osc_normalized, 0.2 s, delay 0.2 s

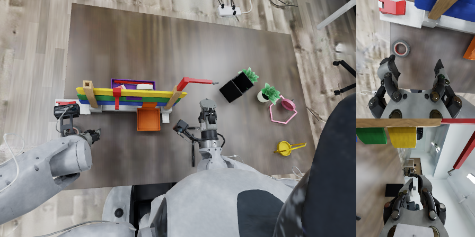R 375 -91 206, 100 0 0, 0 0 100, 12. L 282 336 87, 41 1 -91, 16 -98 7, 93. Camera 141 208 875, 24 -26 -94, -6 -96 26

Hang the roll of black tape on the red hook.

[0.000, 0.000, 0.000, 0.000, 0.000, 0.000, 0.81, 0.015, 0.086, -0.053, -0.010, 0.187, 0.036, -0.55]
